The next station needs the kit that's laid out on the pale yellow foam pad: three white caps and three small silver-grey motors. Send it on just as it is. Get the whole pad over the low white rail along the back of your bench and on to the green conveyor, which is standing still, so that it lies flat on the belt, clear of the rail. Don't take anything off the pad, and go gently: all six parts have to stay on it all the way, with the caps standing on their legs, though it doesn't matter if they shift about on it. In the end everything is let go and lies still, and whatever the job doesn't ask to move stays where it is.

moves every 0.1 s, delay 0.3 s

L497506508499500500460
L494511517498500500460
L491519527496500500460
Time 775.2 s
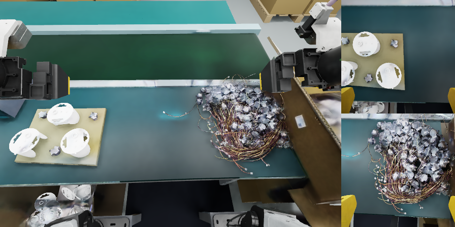C558 R564566311495588547599500510094 L434562298494590544600503508094

L490524531495500500460
L490524531495501500460
L489524530495501500477
L489524531496501501495
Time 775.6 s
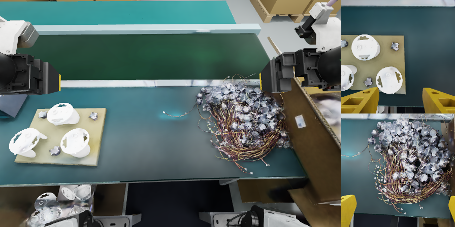C558 R564566311495588547599500510094 L432566304495591542600502508033

L489520531497501501500
L488519530497501501500
L488519532497501502500
L488519531497501502500
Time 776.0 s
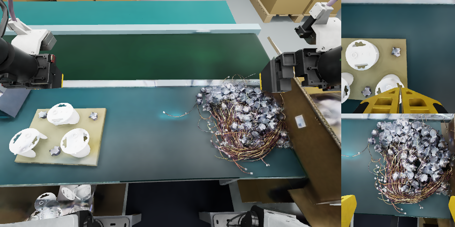C558 R564566311495588547599500510094 L429576314497594534600501508000

L488522531497501502500
L488523531497501502500
L489523529497501502500
L489525528496502502500
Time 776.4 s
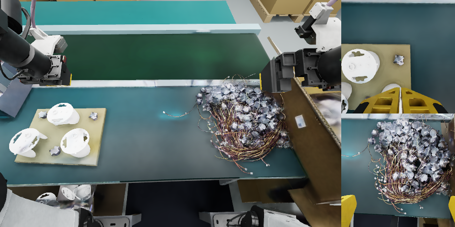C558 R564566311495588547599500510094 L426584322497596528600500508000

L489527527495502502500
L490527526495502502500
L491529522495502502500
L492527518495502501500
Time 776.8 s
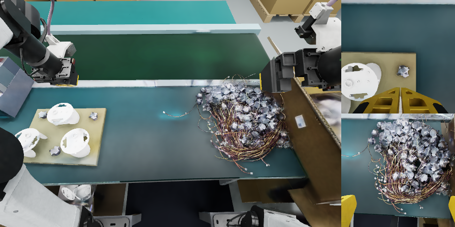C558 R564566311495588547599500510094 L423595331498598521600501507000

L493523516496501501500
L494519514497501502500
L495512510
L496510508498501502500
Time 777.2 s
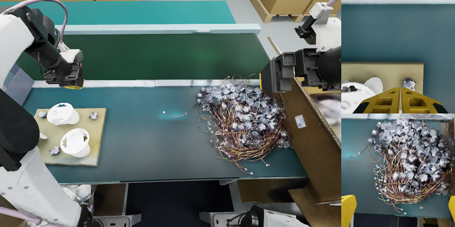C558 R564566311495588547599500510094 L420606337498599513600501506000

L497508508
L498509508499502501500
L499509506498502501500
L498508507
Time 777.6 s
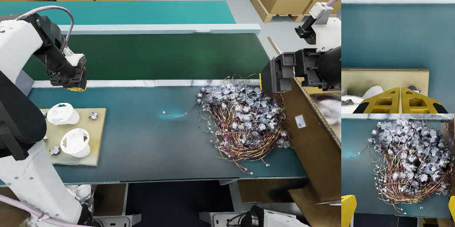C558 R564566311495588547599500510094 L419611339498600509600502507000

L499508506499501501500
L499507506499501501500
L499506506
L499503506
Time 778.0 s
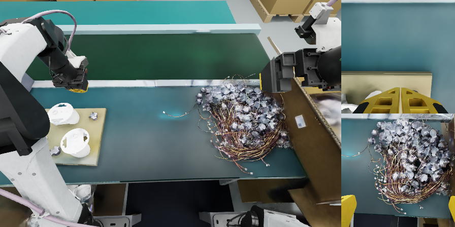C558 R564566311495588547599500510094 L418614340498600507600502506000

L500501505
L500500505
L500500505
L500500505
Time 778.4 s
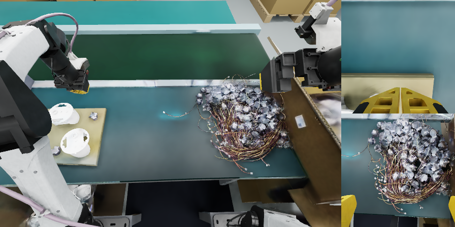C558 R564566311495588547599500510094 L418616340498600505600502506000

L500500504
L501500503
L501500502
hold
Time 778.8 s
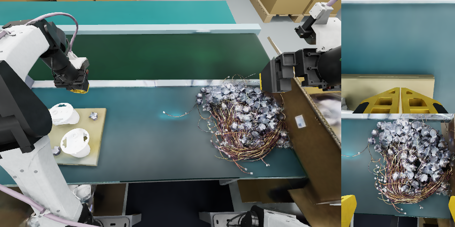C558 R564566311495588547599500510094 L418616341498600506600502506000

hold
hold
hold
L500515499496500500500
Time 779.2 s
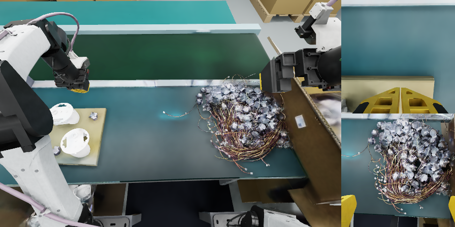C558 R564566311495588547599500510094 L418616342497600506600502506000

L500529499492500500500
L500539498489500500500
L500540496489500500500
L499531496491500500500
L498523497493500500500
L498518498494499500500
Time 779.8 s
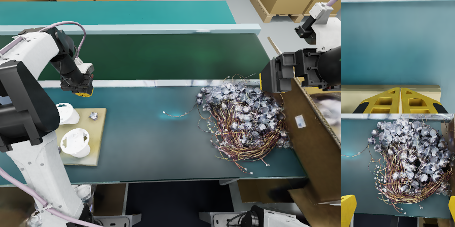C558 R564566311495588547599500510094 L418625342497600499600503505000

L498516497495499500500
L498513496495499500500
L498510495495499501500
L496505492496499501500
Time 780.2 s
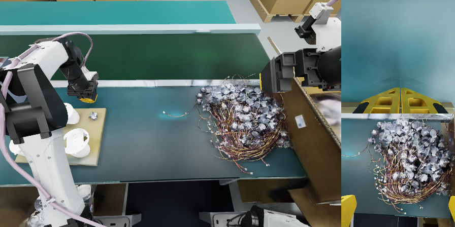C558 R564566311495588547599500510094 L417634342498600490600502504000

L494504487496499501500
L491504479495499500500
L488504471494499500500
L485505462494499500500
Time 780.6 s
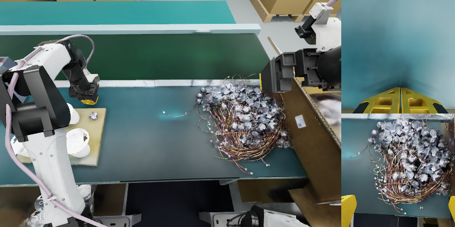C558 R564566311495588547599500510094 L417636341498599487600503504000

L480505455493499500500
L500500500500500500500
L500500500500500500500
L501501516503499501500
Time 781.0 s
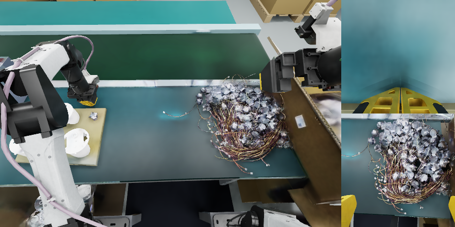C558 R564566311495588547599500510094 L417636340497599488600503502000

L503501506
L502501502
L501502499
L501501498
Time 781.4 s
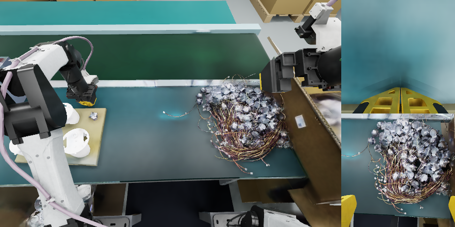C558 R564566311495588547599500510094 L416636339497599488600503501000

L501501498
L500500497498497499500
L500499497497497499500
L497500493496497499500
L495500490497497499500
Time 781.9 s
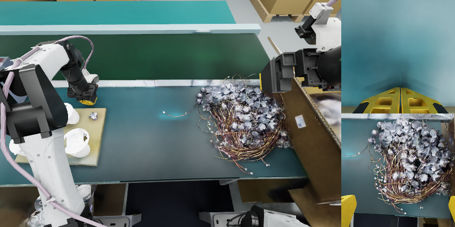C558 R564566311495588547599500510094 L416636341497599489600504501000

L490500481497498499500
L488501472497498499500
L483499460496498499500
L478500452495498499500
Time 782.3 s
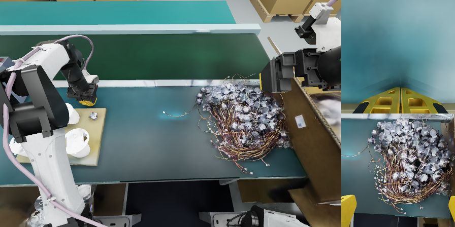C558 R564566311495588547599500510094 L417636339498599485600503503000

L475500448495499500500
L469500436491498501500
L470502440489498503500
L469502442489498504500
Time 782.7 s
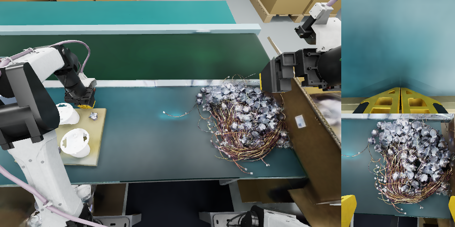C558 R564566311495588547599500510094 L416636336500599489600501504000

L468503440490499505500
L465503434489498505500
L464503430488498505500
L467504437488498506500
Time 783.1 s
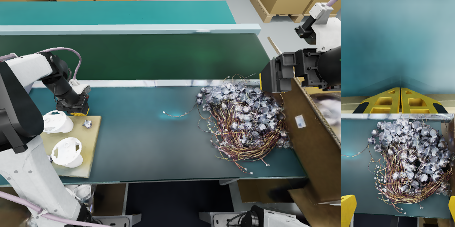C558 R564566311495588547599500510094 L413635325503599490600498503000

L470504443488499506500
L474504451488499506500
L476504455488499507500
L479503462489499507500
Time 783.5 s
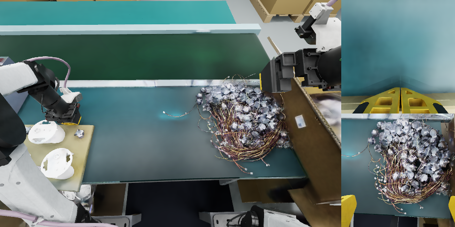C558 R564566311495588547599500510094 L408635315504599490600496504000

L482502468489498507500
L487494479492498507500
L492487491495498507500
L494470499500498507500
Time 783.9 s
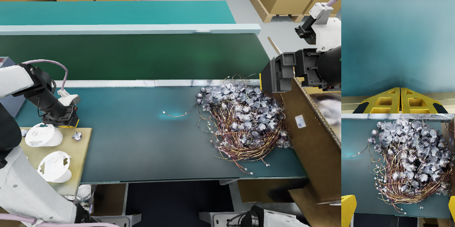C558 R564566311495588547599500510094 L407635313504599489600496503000

L497454508507497506500
L498440510515498505500
L500427513521498505500
L501440510518499503500
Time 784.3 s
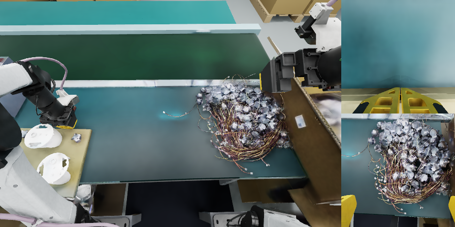C558 R564566311495588547599500510094 L406633311502599485600498504000

L501462507512499501500
L503483502506499499500
L503490499504499498500
L503490499503499498500
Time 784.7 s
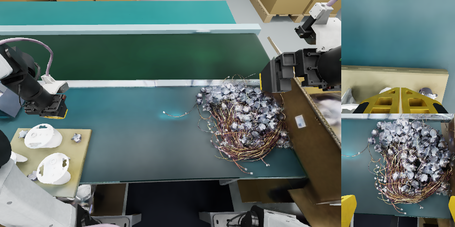C558 R564566311495588547599500510094 L405617314496600499600504505000

L503490498503499498500
L502490499503499499500
L501490500503499500500
L501493500
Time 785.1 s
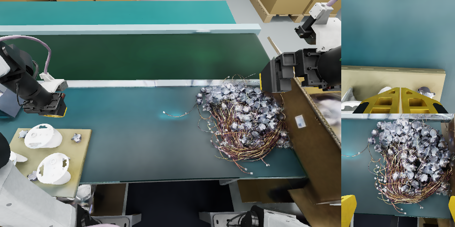C558 R564566311495588547599500510094 L405616314496600500600504505000

L501497499
hold
hold
hold
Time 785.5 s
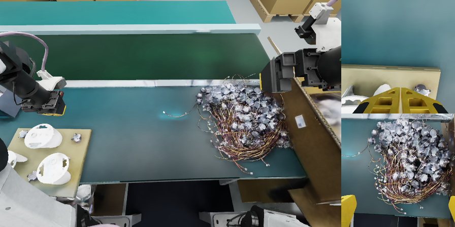C558 R564566311495588547599500510094 L406614314497600503600503506000

hold
L502516502497502500500
L504530505495504500500
L503531504494503500500
L506540503491504500500
L506547502489505500500
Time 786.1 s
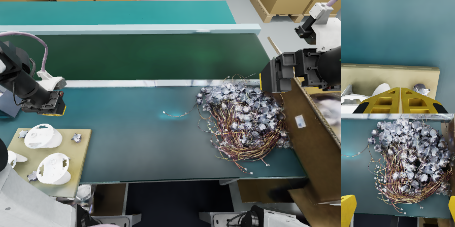C558 R564566311495588547599500510094 L406614315497600503600503506000

L504548501488504500500
L502547498488504501500
L500540497489503501500
L499536496490502502500
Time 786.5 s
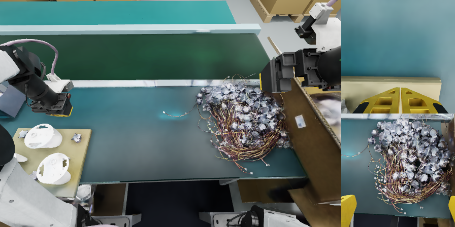C558 R564566311495588547599500510094 L408621317498600500600502503000

L498531494490502502500
L497528494491502502500
L495522491492501502500
L494519488492501502500
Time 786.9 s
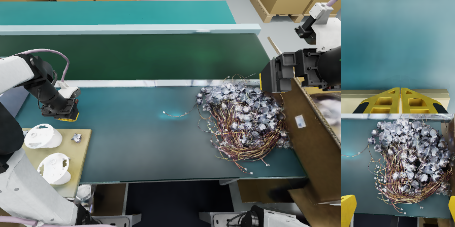C558 R564566311495588547599500510094 L409629317499600492600501501000

L490517480491501501500
L487517472490502501500
L483516466491502501500
L479513462492502502500
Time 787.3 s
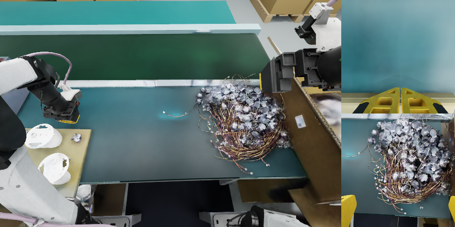C558 R564566311495588547599500510094 L408631316498599489600502501000

L480508465493502502500
L477508460491502503500
L477509461489501505500
L478510464489501506500
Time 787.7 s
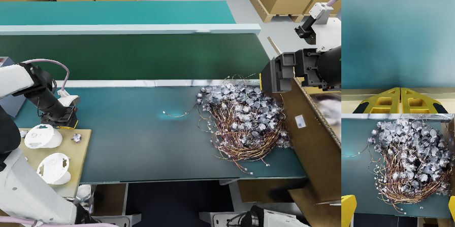C558 R564566311495588547599500510094 L407634311500599487600500501000

L482510472488501506500
L484509478488501506500
L490503491491500507500
L496497504494500507500
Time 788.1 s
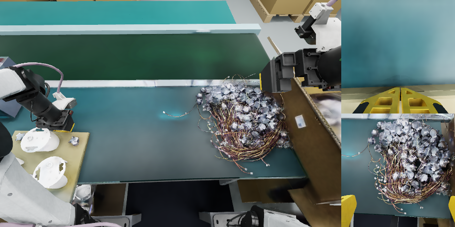C558 R564566311495588547599500510094 L405633307503599490600497500000

L499497509496500506500
L502482519503501505500
L505469522508501503500
L504455519513500502500
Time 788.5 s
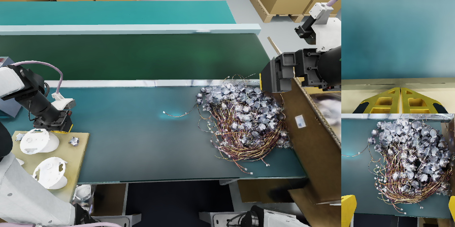C558 R564566311495588547599500510094 L405631306500599486600500501000

L501442518518500502500
L501455514515500501500
L500476511509501501500
L500495506
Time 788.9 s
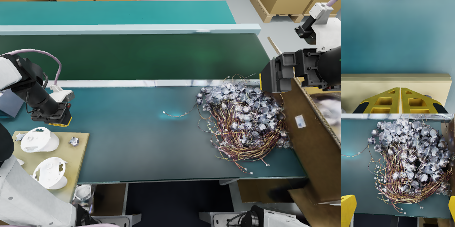C558 R564566311495588547599500510094 L406625310498599490600502500000

L499502503
L499502503
L499502503
L499502503
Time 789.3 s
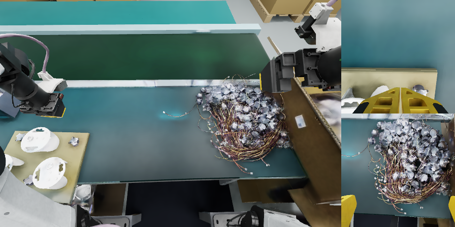C558 R564566311495588547599500510094 L407613312496600502600504501000

L499502503
L499503503
L499504501
L499504500
L500504500
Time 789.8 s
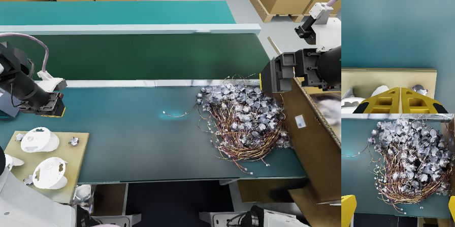C558 R564566311495588547599500510094 L407613313496600503600504501000

L500503500
hold
hold
hold
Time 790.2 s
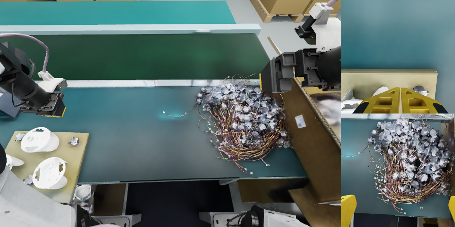C558 R564566311495588547599501510094 L407613313497600502600503500000

L499498497502496498540
L498495494503492497540
L497490486505486496540
L495486478507480495525
L496481473509476494515
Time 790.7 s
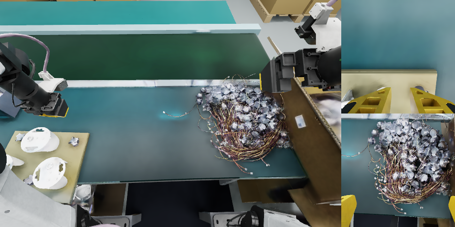C558 R564566311495588547599501510094 L407614313497600502600503500017

L497476473511475494500
L498478472512474494500
L499481470511474493500
L500484468511474492500
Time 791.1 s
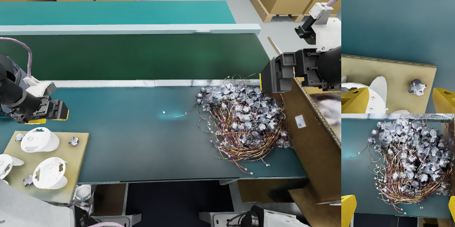C558 R564566311495588547599501510094 L405612307502600507598496519063

L500485469511475493500
L501487469511475493500
L502488469510475492500
L502490468510475492500
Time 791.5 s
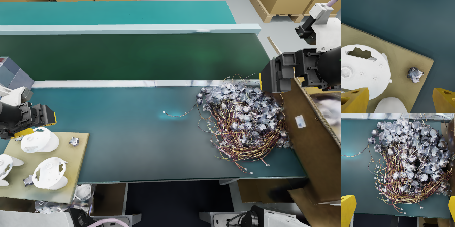C558 R564566311495588547599501510094 L404607297505598519590488543063

L502492468510476492500
L502493468511476493500
L502494469511476493500
L503496469511476493500
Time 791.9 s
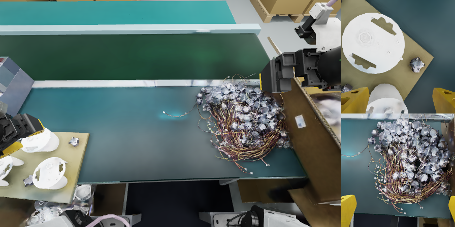C558 R564566311495588547599501510094 L403604287505595529575477563063

L503498470511477492500
L504501471511477492500
L504502472511478492500
L505504473511478493500
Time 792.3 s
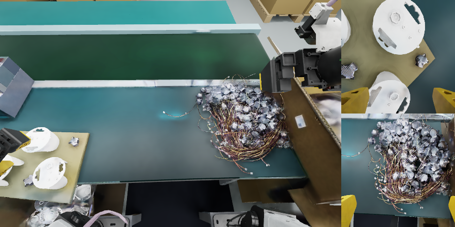C558 R564566311495588547599501510094 L402602276502592539554466577063

L505505475511478493500
L506508476511478493500
L505509478511478493500
L505511480511478494500
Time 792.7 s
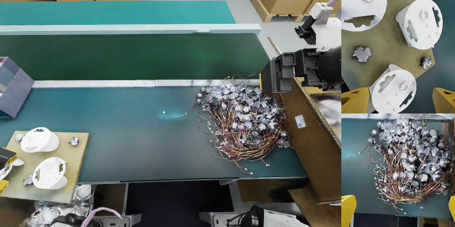C558 R564566311495588547599501510094 L402603267497588548530455584063

L505513481511478494500
L506516484511478494500
L507518486511478493500
L507513493509484495500
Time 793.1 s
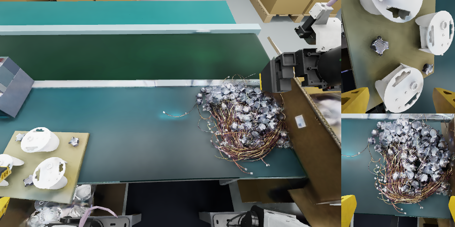C558 R564566311495588547599501510094 L402606259491584554508447584063

L507512496508486496500
L505512497507487497500
L506513496507487496500
L507512497506489496500
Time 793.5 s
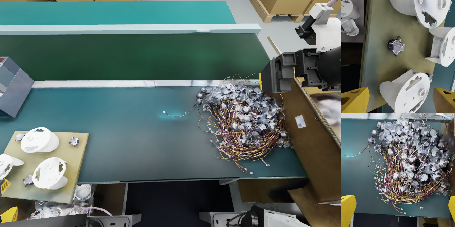C558 R564566311495588547599501510094 L403611254483580558486440579063

L506508499505492497500
L505507501504493498500
L505508501504493498500
L506510500504493498500
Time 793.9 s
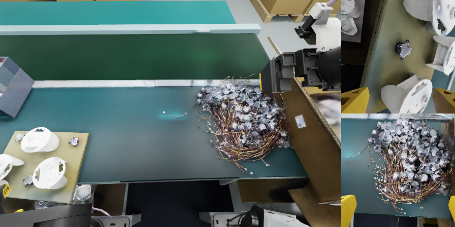C558 R564566311495588547599501510094 L403615253478577560474436573063

L506511500504492497500
L506509500504493498500
L506506501503495499500
L505504501502497499500
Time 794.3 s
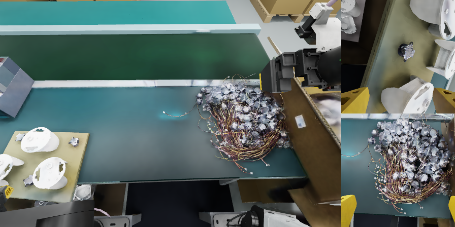C558 R564566311495588547599501510094 L403617252476576560469435569063

L504503502
L504503501
L504503501
L504503501
